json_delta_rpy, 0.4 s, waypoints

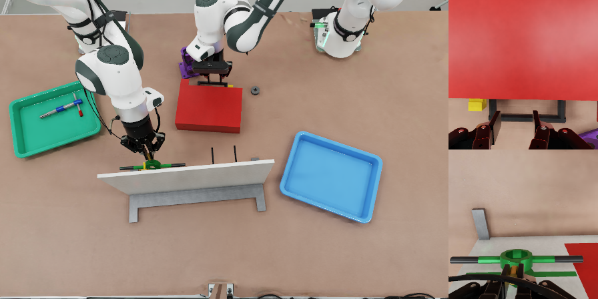R 568 -215 190, 37 3 -93, -8 100 0, 15. L 213 -14 73, 11 1 -99, -7 -100 -1, 44. Camera 850 35 1043, -33 -1 -94, 0 100 -1

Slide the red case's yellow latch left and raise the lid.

{"right": {"position": {"x": 17.2, "y": 3.6, "z": -4.9}, "rotation": {"roll": -0.1, "pitch": 0.1, "yaw": 0.8}, "grip": 0.00}, "left": {"position": {"x": 7.6, "y": -3.7, "z": -35.1}, "rotation": {"roll": -1.1, "pitch": -0.4, "yaw": 0.0}}}
